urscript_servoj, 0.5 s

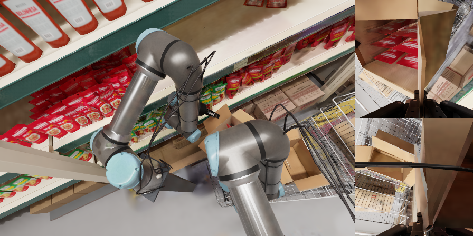R joints 134 -11 124 -227 -136 55, 352 -78 -227, 71 -31 -64, 37 93 -4, 6. L joints 74 -26 130 -224 -121 -12, 465 199 -156, 27 -62 -74, 30 78 -55, 4. Camera 79 26 771, 27 37 -89, 45 -86 -23
servoj([2.3419, -0.2002, 2.1575, -3.9543, -2.3683, 0.9557]) # right
rq_move(237) # right
servoj([1.2903, -0.4548, 2.2746, -3.9156, -2.1200, -0.2150]) # left
rq_move(243) # left

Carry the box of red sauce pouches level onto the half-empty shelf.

servoj([2.2619, -0.2490, 2.2033, -4.1004, -2.2847, 0.7447]) # right
rq_move(255) # right
servoj([1.2934, -0.5105, 2.3373, -3.9780, -2.0958, -0.3238]) # left
rq_move(255) # left
